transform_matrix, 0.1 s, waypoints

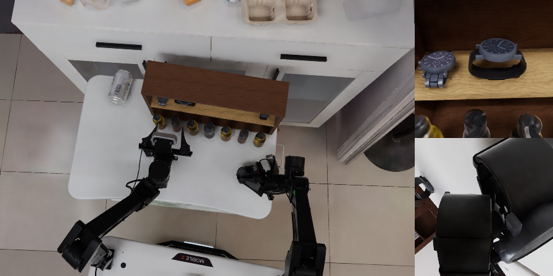R 339 -125 63, -1 85 -53, -56 -45 -70, 21. L 447 144 158, 98 2 -20, 2 -100 -1, 79. Camera 171 -27 1394, 21 4 -98, 18 -98 0
right matrix: 0.827 -0.562 -0.010 0.339 -0.293 -0.447 0.845 -0.125 -0.480 -0.696 -0.534 0.063; gripper: 0.021
left matrix: 0.202 0.016 0.979 0.447 -0.003 -1.000 0.016 0.144 0.979 -0.006 -0.202 0.158; gripper: 0.079

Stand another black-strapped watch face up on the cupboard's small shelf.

right matrix: 0.824 -0.567 -0.014 0.340 -0.293 -0.446 0.846 -0.130 -0.485 -0.693 -0.534 0.078; gripper: 0.000
left matrix: 0.198 0.015 0.980 0.448 0.006 -1.000 0.014 0.144 0.980 0.003 -0.198 0.158
